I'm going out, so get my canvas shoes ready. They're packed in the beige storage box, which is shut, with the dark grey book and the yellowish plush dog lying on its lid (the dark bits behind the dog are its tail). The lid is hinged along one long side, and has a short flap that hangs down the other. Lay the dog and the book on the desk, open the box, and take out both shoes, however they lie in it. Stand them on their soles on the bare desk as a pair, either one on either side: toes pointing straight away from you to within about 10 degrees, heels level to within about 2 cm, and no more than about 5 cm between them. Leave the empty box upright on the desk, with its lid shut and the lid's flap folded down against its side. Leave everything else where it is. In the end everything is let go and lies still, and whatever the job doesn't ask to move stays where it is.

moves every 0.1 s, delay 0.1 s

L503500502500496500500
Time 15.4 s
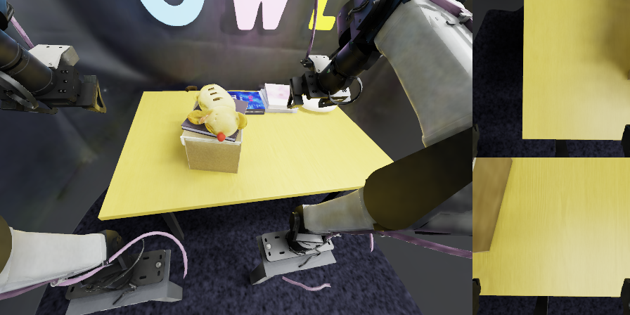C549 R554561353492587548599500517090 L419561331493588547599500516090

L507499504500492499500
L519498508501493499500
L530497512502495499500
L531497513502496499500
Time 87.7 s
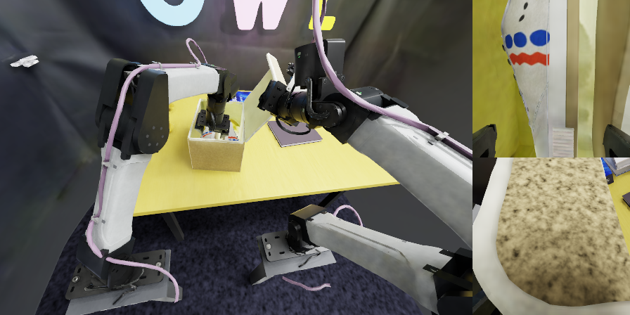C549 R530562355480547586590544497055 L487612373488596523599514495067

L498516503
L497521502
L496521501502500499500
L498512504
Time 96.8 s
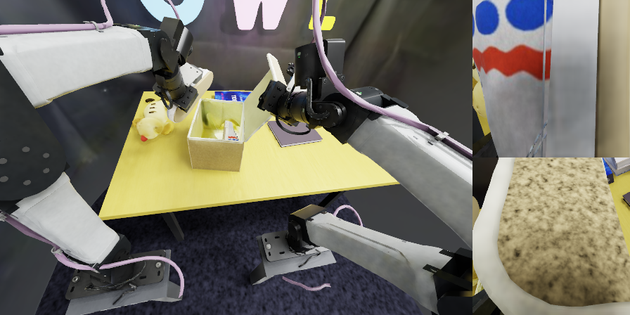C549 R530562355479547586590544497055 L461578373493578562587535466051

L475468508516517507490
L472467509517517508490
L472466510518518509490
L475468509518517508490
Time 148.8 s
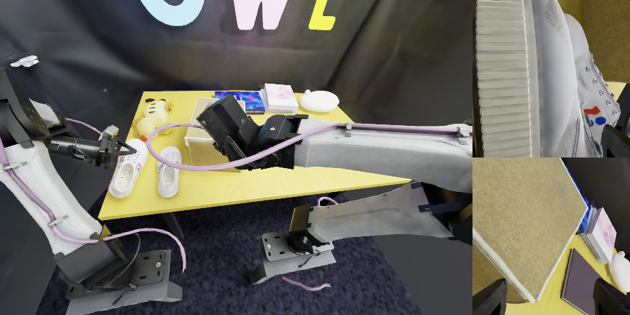C549 R507577343494544590557428539055 L418622351579553530557418492064

R543506492487504508500 L505496494495500496490
R541505492488504508500 L505496494495500496490
R535506492489503507500 L505496495496500496490
R530506493489503506500 L505496495496500496490
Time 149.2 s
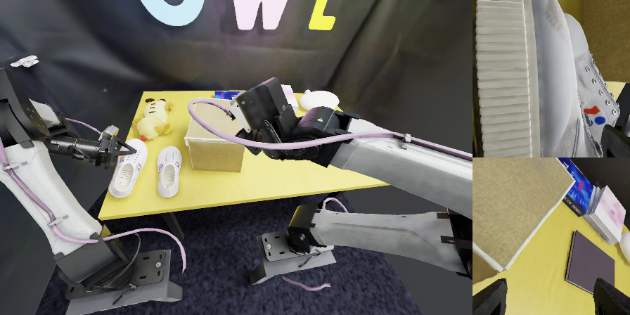C549 R522573344494549587569439539055 L418621350580553530557418493064

R523505494491502505500 L504497496496500497490
R517504494492501504500 L504498496497500497490
R511501495494499503500 L503498497497500497490
R509498495495499503500 L503498497497500497490
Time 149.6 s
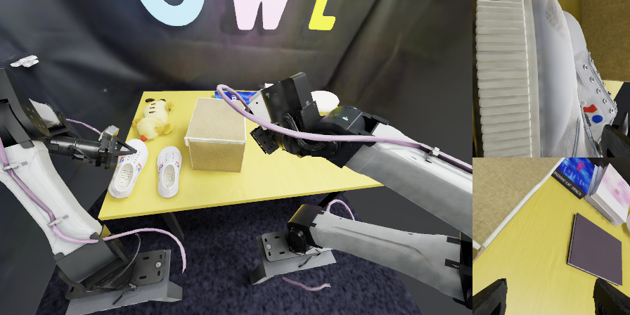C549 R530574343496555584575447539055 L418621350580552529556417494064

R508497496496499502500 L504498497497500497490
R508497496497499502500 L503498497497500497490
R508497496497499502500 L503498497498500498490
R508497496497499502500 L503498497498500498490
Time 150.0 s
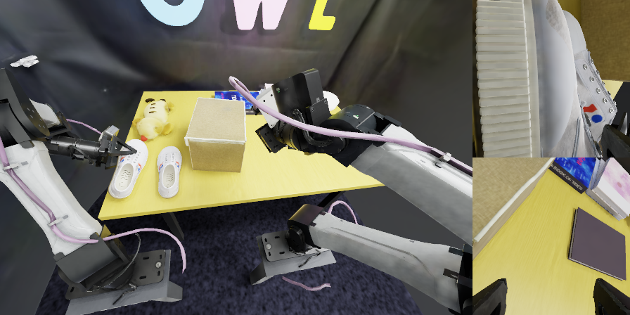C549 R533574343495557582577450539055 L418621350580552529556417494064

R507496496497499502500 L503498497498500498490
R505497496 L503498497498500498490
R502497496 L503498497498500498490
R500498496 L503498497498500498490
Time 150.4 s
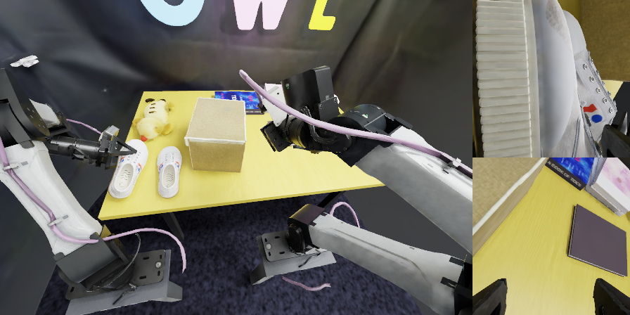C549 R536573343494557582579453539055 L419621350580552529556417494064

R500498496 L503498498498500498490
R500497497 L502498498
R501498497
R501498497
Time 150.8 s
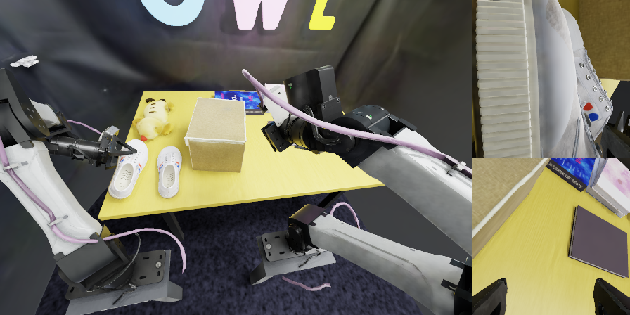C549 R536572343493557582579453539055 L419621349581551528555416495064

R501498497
R501498497
R501498497
R501498497
R501498497
R501498497
R501498498
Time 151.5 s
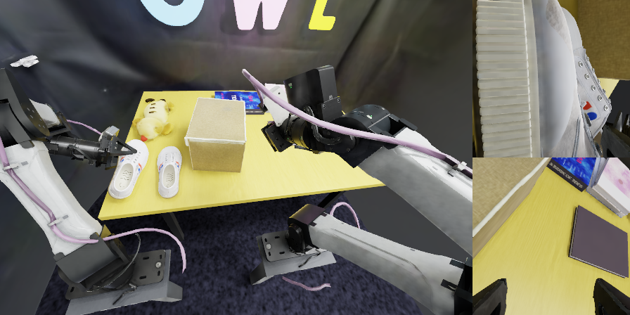C549 R536572342493557582579453540055 L419620349581551528554416496064

R501499498
hold
hold
hold
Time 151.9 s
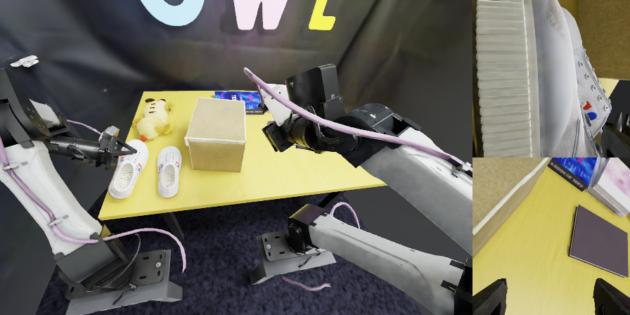C549 R536572342493558581579453540055 L419620349581551528554416496064

hold
L500502502500499500490
L500502504501498501490
L503503505
L506505505501497501490
L509504504
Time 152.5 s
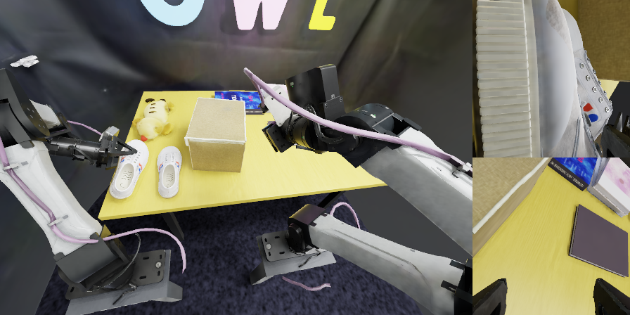C549 R536572342493558581579453540055 L419621349581551529554416496064

L511502504
L510499505502499502490
L509498505503500503490
L507499505502501503490
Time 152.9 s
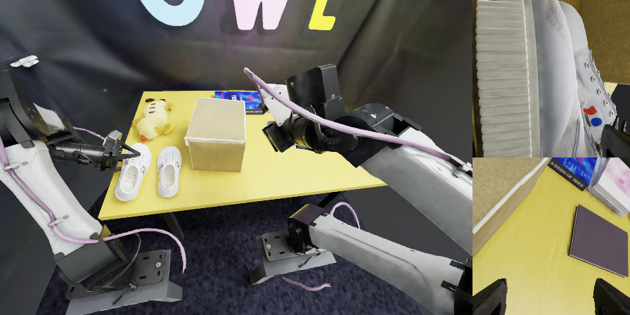C549 R536572342493558581579453540055 L422624349582549530552414499064

L505500504502501504490
L504500504502501504490
L504500503502501504490
L503500503502502504527
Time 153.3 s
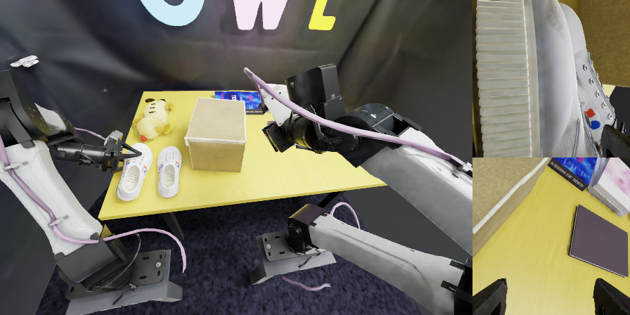C549 R536572342493558581579453540055 L422624349582548531551414500064

L503500503502502505527
L503500503502502505522
L502501503502502505500
L501500502502502505500
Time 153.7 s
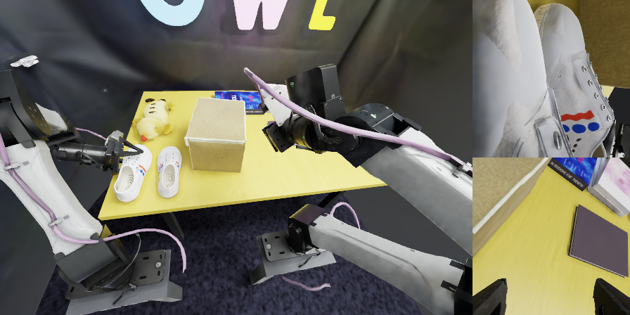C549 R536572342493558581579453540055 L423624349582548531551414500090

L501500502502502505500
L501500502502502505500
L501500502502502505500
L498504503502502508500
L495508503501501511500
L492510503500501516500
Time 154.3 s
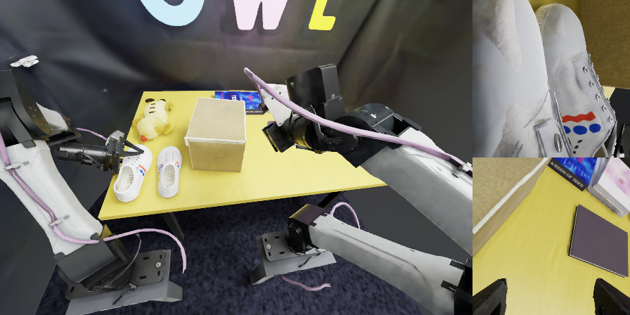C549 R536572342493558581579453540055 L423624349581549531552414500090

L490512502499501519500
L489513501498501520500
L488513501498501521500
L487512499498502520500
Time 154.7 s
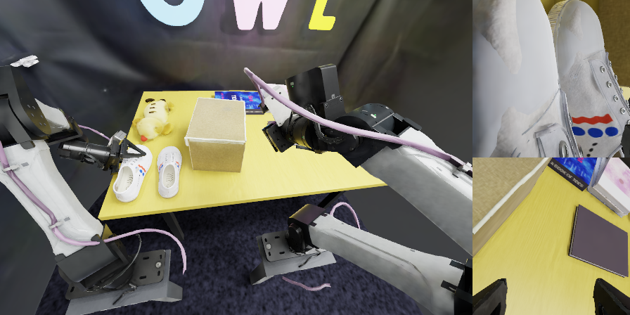C549 R536572342493558581579453540055 L423626349575559529562421501090

L487510498499502518500
L481508498499501516500
L478507499499501514500
L478506500500500511500
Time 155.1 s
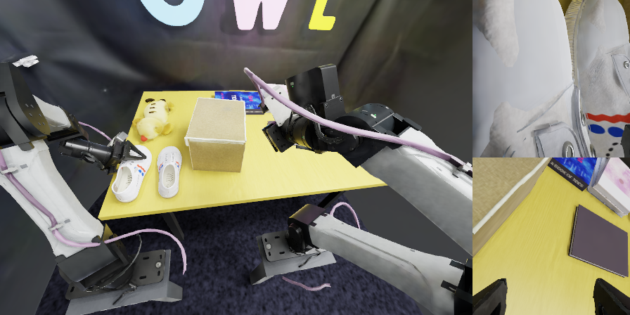C549 R536572342493558581579453540055 L421629348568568527571429501090

L479504501500500510500
L478502502501500510500
L475502502501500510500
L475502502501500510500
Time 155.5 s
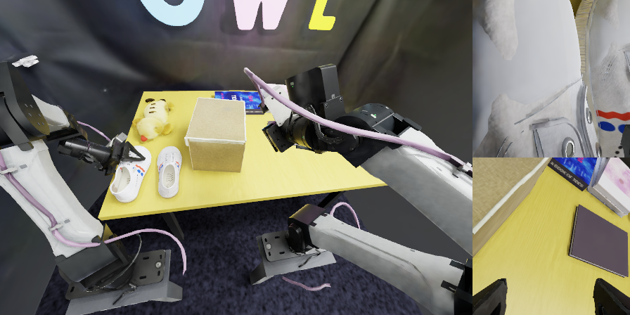C549 R536572342493558581579453540055 L419629347565571525573432502090

L478502502502500509500
L480502501501501508500
L481502501501501507500
L482502502501501507500
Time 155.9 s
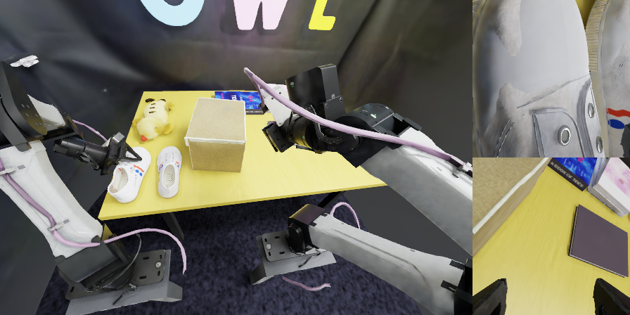C549 R536572342493558581579453540055 L416630347563574526576435502090

L485503502501501506500
L488504501501501505500
L489503501501501505500
L489503501501501505500
